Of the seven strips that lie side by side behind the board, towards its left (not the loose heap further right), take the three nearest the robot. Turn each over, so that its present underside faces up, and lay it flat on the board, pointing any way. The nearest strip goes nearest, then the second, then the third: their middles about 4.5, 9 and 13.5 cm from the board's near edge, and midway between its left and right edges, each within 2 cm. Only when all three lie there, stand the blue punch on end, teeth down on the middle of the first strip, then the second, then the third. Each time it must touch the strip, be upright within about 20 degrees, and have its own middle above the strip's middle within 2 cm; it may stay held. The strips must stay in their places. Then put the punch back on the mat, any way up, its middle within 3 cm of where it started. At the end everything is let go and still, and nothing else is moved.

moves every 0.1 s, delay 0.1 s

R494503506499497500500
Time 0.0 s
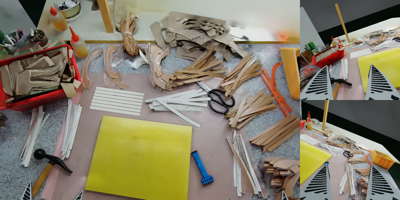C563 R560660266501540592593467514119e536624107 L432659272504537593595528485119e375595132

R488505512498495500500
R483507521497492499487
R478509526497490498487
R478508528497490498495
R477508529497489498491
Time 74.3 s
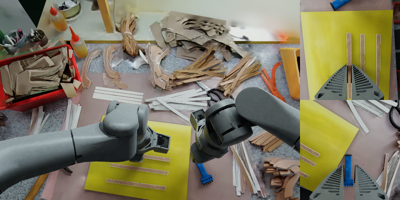C563 R533698298499600498592501538031e585594245 L482702301499600498485498401010e428572258

R499510498e499490502
R499510499e498487503 L499501501
R498502505 L499501501
R498503503 L499501501
R499505500 L499501500
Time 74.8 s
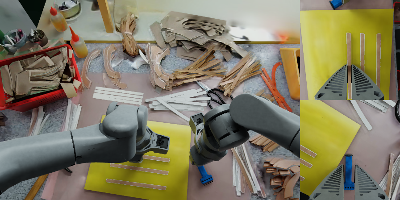C563 R533702298499600498593502538031e585592246 L481702301499600498485498401010e428572258

R500506499e498495502 L499502500
R501507499e498494502 L499502500
R499502504 L499502500
R499502503
R501502501
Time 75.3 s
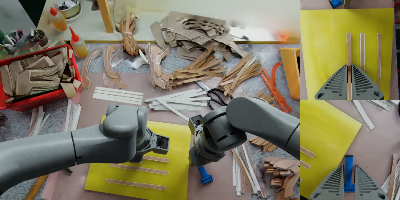C563 R533704298499600498592502538031e584591246 L481703300499600498485498401010e428573258

R501502500
R501502499500501500495 L499501500500500500522
R501502499500501500495 L499500500500500500522
R501502498499500500489 L500500500499500500514
R500501498499500500489
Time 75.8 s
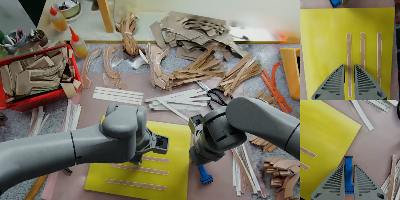C563 R533704298499600498593502538023e584591246 L481703301499600498486498401030e428573258

R500501499499500500489
R500501499500500500490
R500500499500500500495
R500500499500500500495
R500500499500500500495
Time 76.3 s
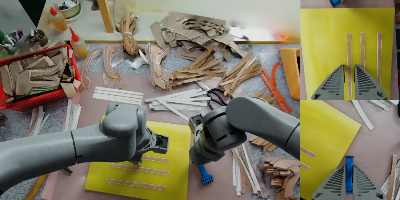C563 R533704298499600498593502538019e584591246 L481703301499600498485497401031e428573258

R500500499500500500505
hold
hold
R500492499 L499492501
R500485499 L498484501
R495471499503499502500 L485477500500500493500
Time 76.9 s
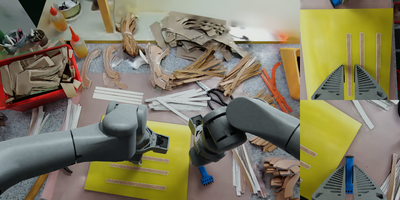C563 R533702297499600498593502537019e587590245 L481700301499600497485497401031e423571256

R491462498507499504500 L472474498499500487500
R484470498512499507500 L465476498498499484500
R479480499515499509500 L466480497498499483500
R485489498510499507500e524491483 L475487498498499487500
R485490497510499507500e521493483 L474487498498499487500
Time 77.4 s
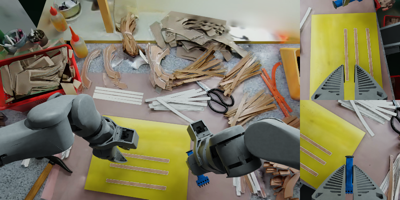C563 R526692294489599513591504541019e598586237 L468691299522597494483497401031e400568247

R482488500514498507500 L471485497498500485500
R485491496510499506500 L475489498499499488500
R486494494510500506500 L474490498499498488500
R483494494513499508500 L471486496498499485500
R486496492509499507500 L475490497498499488500
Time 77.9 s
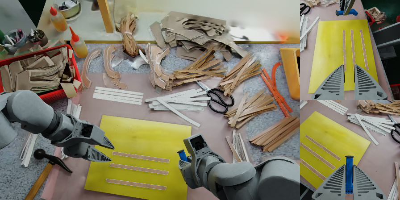C563 R517687294479591535589504545019e607587228 L455684299544589490482498402031e386571236

R485496492509499507500 L475490497498499488500
R481493493513498508500 L473486496497500485500
R486496491509499506500 L476491498498499489500
R485496491509499507500 L479493498499499490500
R480493493514498508500 L478489497498500487500
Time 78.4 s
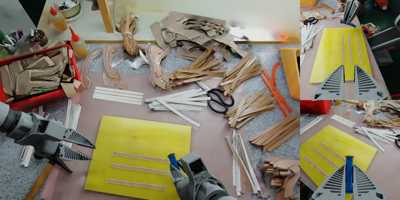C563 R509684291468580551588504548019e613595217 L444679297561578487481498402031e381575232

R477494487514498510500 L480493498498499490500
R476494486514498510500 L488498498499499494500
R477495487514498510500 L496495501
R477495486514498510500 L500491508
R478496486514498510500 L503495504
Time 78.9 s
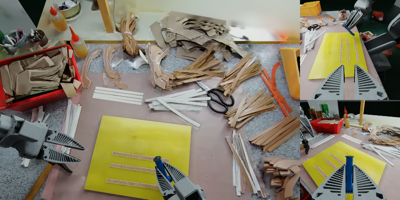C563 R498679288455558568585503553019e615605208 L438678296568571485481498402031e383577234

R477497486514498510500 L502497502
R476498486514498510500 L502497502e504494505
R475498486514498510500 L502498502e505493505
R477499486513497509500e485538488 L502493507
R479498489512497508500e486536484
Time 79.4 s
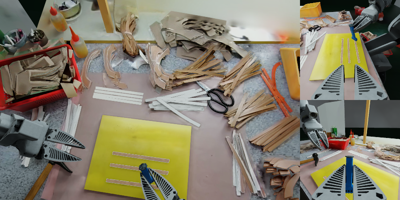C563 R485673283444524580582500557019e610620204 L439676297569571486481499402031e384575235

R487505488508499505500 L499503498
R489506492506499504500 L499502498
R489505496505499504500
R491505498505499503500e491521483 Le505494505
R493503498504499502500e494519479 Le506494506
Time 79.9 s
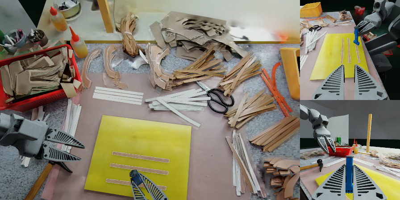C563 R479674281442509581581498559019e605631200 L438678296569571485482497402031e384574235

R499512493 L501495505
R500509497
R499504501 L498504498
R499502502e498508487 L498503498
R499502502e498509484
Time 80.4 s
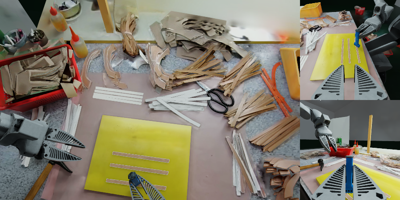C563 R479678279441509580581498559019e603635195 L438677297569571486482498402031e385573236

R501509496
R501504498 Le504496504
Le504496504
R500499502 L501497503
R499498502
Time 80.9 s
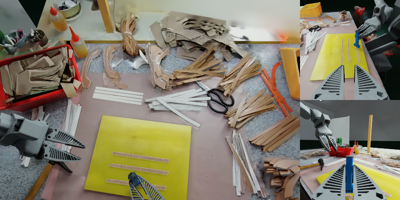C563 R479679279441510580581499559019e603637191 L439676297569571486481499402031e386572237

R500498502 L498503498
L498502498
hold
hold
hold
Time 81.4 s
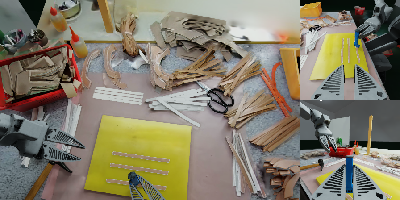C563 R479679279441509580581498559019e603637191 L438677297569571486482498402031e386572237

hold
hold
R500502500
R500505500
R499504500
R498503499e497506490
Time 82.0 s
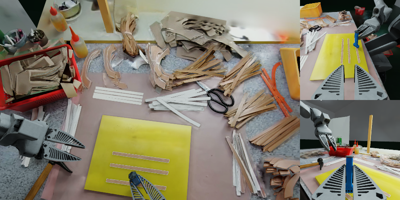C563 R480680279441509580581498559019e602638191 L438677297569571486482498402031e387572237

R498503499e497507488
R500509495
R501507497
R500503499
hold
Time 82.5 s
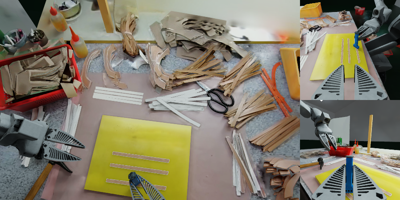C563 R479681279441509580581498559019e602639188 L438677297569571486482498402031e387572237

hold
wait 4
R500493501
R500485502
R502486514
R504493523e500500501
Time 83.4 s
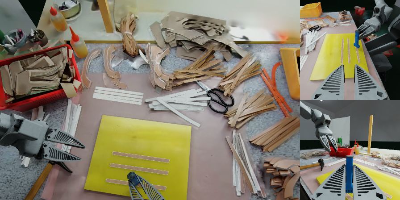C563 R479678281441509580580499559019e602638189 L438677297569571486482498402031e387572237

R503495523e498502500
R503504510
R502506508
R502506509
R501503509
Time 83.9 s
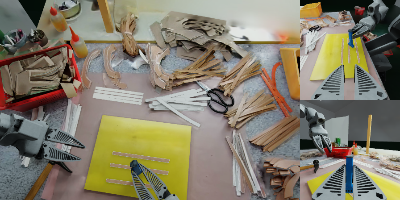C563 R481679288441510580581498559019e602638189 L438677297569571486482498402031e387572237

R500501508
R500500506
R499500504
R499501503
R499502502
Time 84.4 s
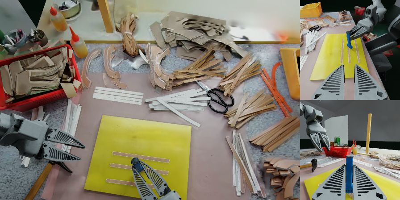C563 R481681290441509580581498559019e601639190 L438677297569571486482498402031e387572237

R500502501
R500502500
hold
hold
hold
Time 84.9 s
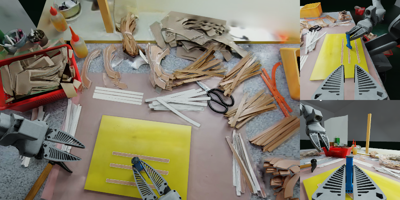C563 R481681290441509580581498559019e601640190 L438677297569571486482498402031e387572237

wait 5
R499493501
R499485502
R502485514
R504491524
R503495524
R501495516
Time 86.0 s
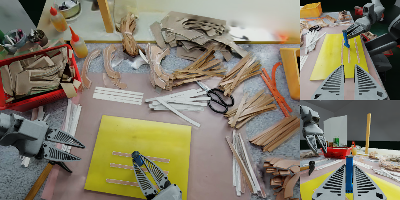C563 R482679296441510580581498559019e601639192 L438677297569571486482498402031e387572237

R500498512
R501501511
R501501511e495505499
R500500509e495505499
R500505502
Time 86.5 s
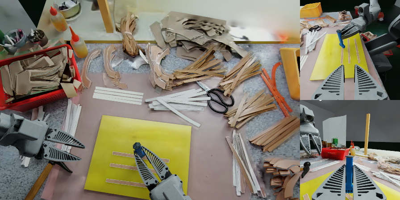C563 R482679301441509580581498559019e600639194 L438677297569571486482498402031e387572237

R500504501
R499503500
R499504500
R499504499
R499503499
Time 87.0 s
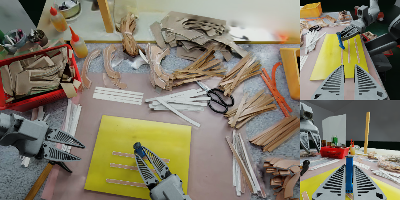C563 R482682302441509581581498559019e599641194 L438677297569571486482498402031e387572237

R499502499
R499501499
R499501498
R499501498
R500502499
R500501499
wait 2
R500493499
R500484499
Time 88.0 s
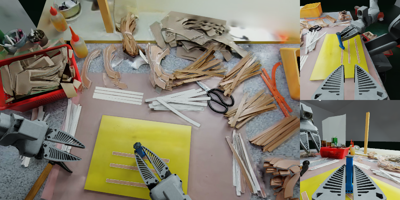C563 R482681301441509580580498559019e600639194 L438677297569571486482498402031e387572237

R510482502494502497500
R519486504488503493500
R524493504485502491500
R526497505485503490500
R527499506485503489500
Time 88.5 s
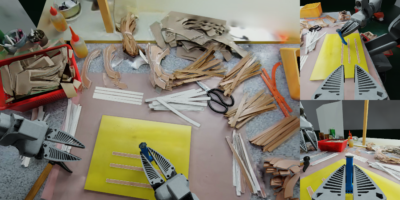C563 R488680300445531578582503557019e608630195 L438677297569571486482498402031e387572237

R526499505485502490500
R526498506486502490500e507479514
R526498507486503489500e502483518
R525502504485503489500
R524500505485502490500
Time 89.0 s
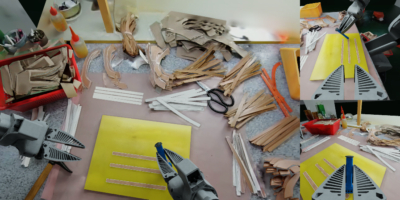C563 R501684299457563565586506551019e612619203 L438677297569571486482498402031e387572237

R524498508486502490500
R524498510486502490500
R523498509486502490500
R523498510486502490500
R523498509486502490500
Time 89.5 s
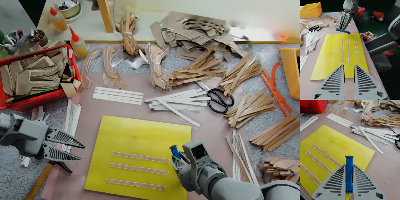C563 R515689299473588540589507546019e606611219 L438677297569571486482498402031e387572237

R523500508485503489500
R523501507485502489500
R522500508485502490500
R522502507485502490500e471470535
R522502507485502490500e466468534
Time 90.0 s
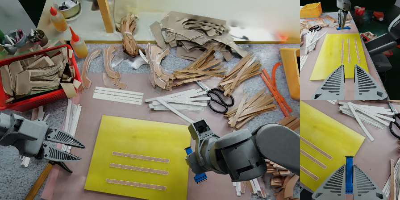C563 R527693297489599513591505540019e596605234 L438677297569571486482498402031e387572237

R515499514491502493500
R508505511495501495500
R505510502495500497500
R501509501497500499500e490489508
R500510501e497487505
